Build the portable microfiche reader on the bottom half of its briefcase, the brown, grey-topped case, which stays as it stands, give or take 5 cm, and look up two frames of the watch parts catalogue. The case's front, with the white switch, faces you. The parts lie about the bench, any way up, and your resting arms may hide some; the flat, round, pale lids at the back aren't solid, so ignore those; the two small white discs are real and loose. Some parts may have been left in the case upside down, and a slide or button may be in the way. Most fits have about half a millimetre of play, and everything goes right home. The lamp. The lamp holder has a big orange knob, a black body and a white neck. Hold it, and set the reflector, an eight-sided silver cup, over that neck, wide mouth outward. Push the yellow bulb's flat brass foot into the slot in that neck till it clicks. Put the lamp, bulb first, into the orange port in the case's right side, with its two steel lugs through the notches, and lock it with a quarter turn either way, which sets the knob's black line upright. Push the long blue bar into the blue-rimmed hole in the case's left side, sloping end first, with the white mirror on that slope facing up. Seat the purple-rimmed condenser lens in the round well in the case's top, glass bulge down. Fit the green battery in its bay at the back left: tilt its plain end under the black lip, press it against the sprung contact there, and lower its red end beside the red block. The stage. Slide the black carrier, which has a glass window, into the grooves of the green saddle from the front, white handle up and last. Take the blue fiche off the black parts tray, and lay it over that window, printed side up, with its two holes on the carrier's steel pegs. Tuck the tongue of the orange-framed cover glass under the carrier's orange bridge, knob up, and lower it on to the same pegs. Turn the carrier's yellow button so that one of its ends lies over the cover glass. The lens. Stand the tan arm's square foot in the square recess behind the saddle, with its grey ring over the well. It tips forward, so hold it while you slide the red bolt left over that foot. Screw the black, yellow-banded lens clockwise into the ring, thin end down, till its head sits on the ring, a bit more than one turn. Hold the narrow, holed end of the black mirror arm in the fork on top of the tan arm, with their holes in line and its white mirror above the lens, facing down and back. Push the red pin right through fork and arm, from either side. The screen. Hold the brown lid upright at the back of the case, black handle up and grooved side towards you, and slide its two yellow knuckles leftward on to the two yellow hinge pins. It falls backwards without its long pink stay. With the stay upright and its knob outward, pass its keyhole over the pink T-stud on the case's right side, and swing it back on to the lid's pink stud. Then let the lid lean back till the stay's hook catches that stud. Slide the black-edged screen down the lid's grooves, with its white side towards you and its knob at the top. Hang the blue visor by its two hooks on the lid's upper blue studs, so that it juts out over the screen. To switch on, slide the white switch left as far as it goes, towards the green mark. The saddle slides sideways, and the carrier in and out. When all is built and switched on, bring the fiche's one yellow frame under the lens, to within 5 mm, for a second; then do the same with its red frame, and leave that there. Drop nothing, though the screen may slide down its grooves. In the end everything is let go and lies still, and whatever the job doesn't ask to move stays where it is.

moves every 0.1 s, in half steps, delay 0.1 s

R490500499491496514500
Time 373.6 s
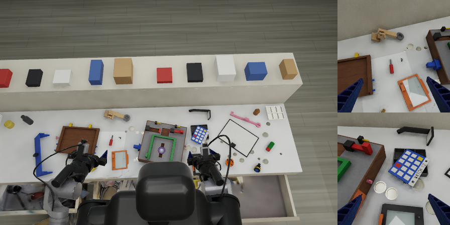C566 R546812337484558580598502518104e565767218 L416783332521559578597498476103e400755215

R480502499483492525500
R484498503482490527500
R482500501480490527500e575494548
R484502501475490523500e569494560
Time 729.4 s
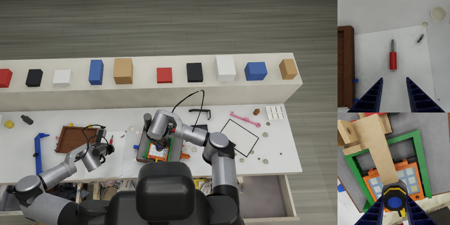C566 R492808340500600501590500456033e551733316 L418825347507587549599499487039e379728271

R500500500500500500500
R500500500500516500500
R502500500500506500500
R500500500500484500500
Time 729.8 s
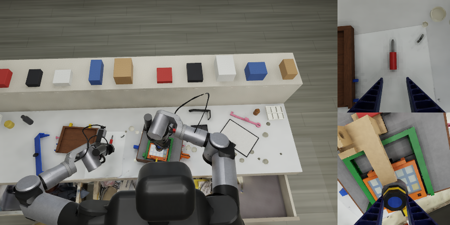C566 R492808340500600501585501447034e552733316 L418825347507587549599499487039e379728271

R500498500500468500500
R502498502500480498515
R500498502500496498516
R500500502500500500510
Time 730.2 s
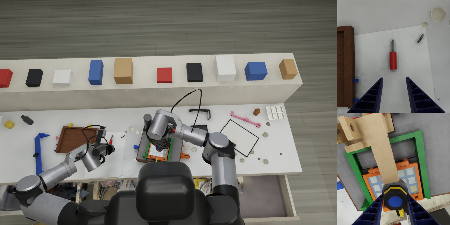C566 R492808339500600501592501460042e551733316 L418825347507587549599499487039e379728271

hold
hold
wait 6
R506474502
R508448504504500500500
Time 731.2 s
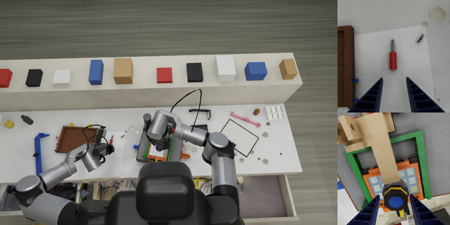C566 R492807339500600501592500460048e552732316 L418825347507587549599499487039e379728271

R529462520514498499500
R550490529522494497500
R556504529522494497500
R551510525520492499500
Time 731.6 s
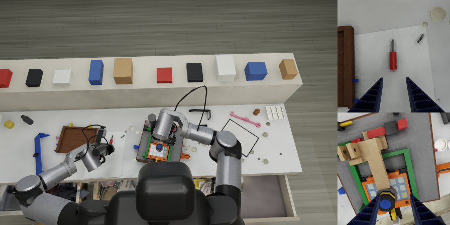C566 R500801344501599512592503461048e560729316 L418825347507587549599499487039e379728271

R554516529522494497500e559492489
R560518529522494497500e559494485
R560518529522492497484
R561518527522492497484
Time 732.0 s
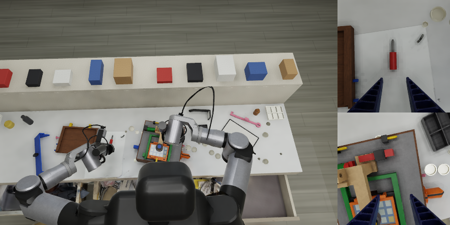C566 R512804352502596528594508466045e572728314 L418825347507587549599499487039e379728271

R561518527522492497491
R561518527522494497500
R561520527522494497500
R559520525522494497500
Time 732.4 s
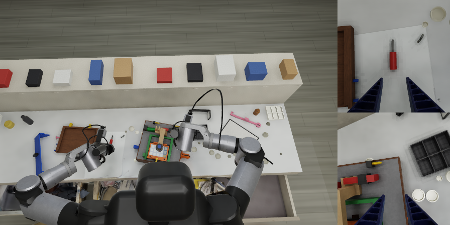C566 R525807359502589545596511473033e584729308 L418825347507587549599499487039e379728271

R559520525522494497500
R559520525522494497500e544518458
R561520527522494497500e542518456
R561520527522494497500
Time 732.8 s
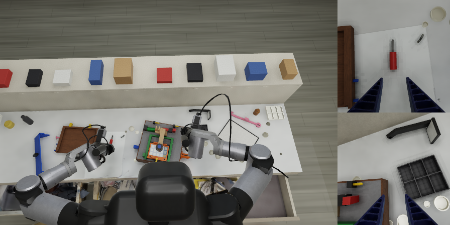C566 R538811366502580560597513479033e593731301 L418825347507587549599499487039e379728271

R561520527522494497500
R563522526520494497500
R563522528520496497500
R562520530522496497500
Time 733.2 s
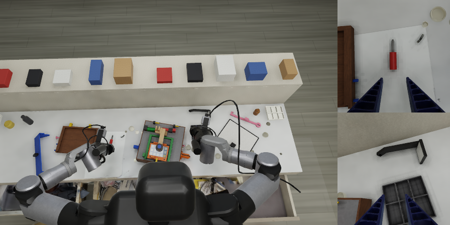C566 R550814373500568573598515486033e600732293 L418825347507587549599499487039e379728271

R565522528522494497500
R541514514512498499500
R535518514510498499500e503524476
R533516528514496499500
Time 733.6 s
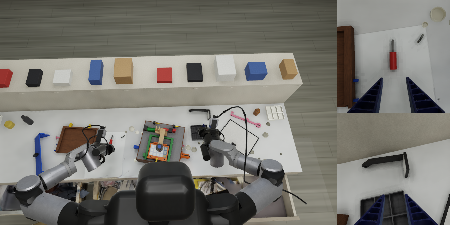C566 R561817378498558582599515492033e604735286 L418825347507587549599499487039e379728271

R545526523512500497500
R531516520512498499500
R517518515
R509520515
